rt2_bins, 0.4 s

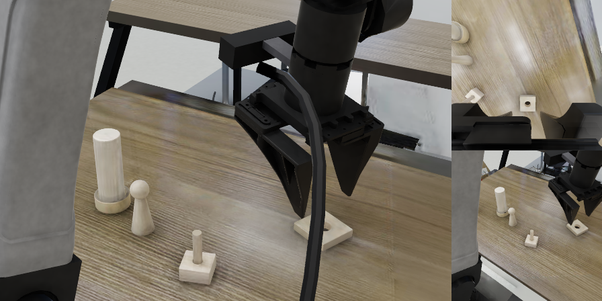R 329 -107 51, 6 15 -99, 91 -41 -1, 63. Camera -161 -277 402, 74 44 -51, 51 -86 0

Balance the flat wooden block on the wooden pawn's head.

0 128 128 125 128 128 128 40
